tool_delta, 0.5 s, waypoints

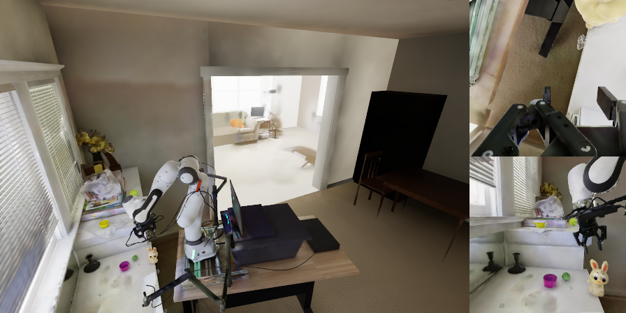R -596 1081 1213, 21 97 14, -79 25 -56, 58. Camera 1011, 0 37 93, 100 0 0

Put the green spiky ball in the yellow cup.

R506626528484499539500
